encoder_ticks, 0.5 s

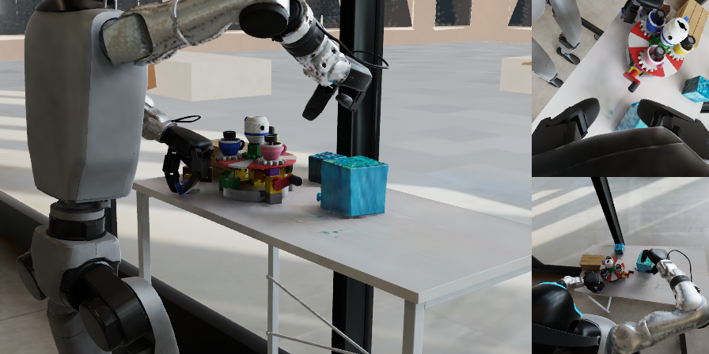R joints -104 -83 129 0 41 -17 -18, 321 -172 199, -5 63 -77, 86 42 29, 39, tips -27 54 126, -27 100 119, -53 38 50. L joints -52 52 -85 32 30 -36 25, 255 126 12, -29 -6 -96, 22 -98 0, 19, tips 21 69 121, 22 93 123, 50 39 48. Camera -589 -1060 372, 65 72 -22, 74 -67 1
860,1102,3511,2044,2516,1855,1843,39,-27,54,126,-27,100,119,-53,38,50,1458,2634,1080,2409,2395,1637,2331,19,21,69,121,22,93,123,50,39,48

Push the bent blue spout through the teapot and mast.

860,1102,3511,2044,2516,1855,1843,45,-27,54,126,-27,100,119,-53,38,50,1450,2625,1072,2432,2453,1607,2383,27,21,70,121,22,92,123,50,39,48
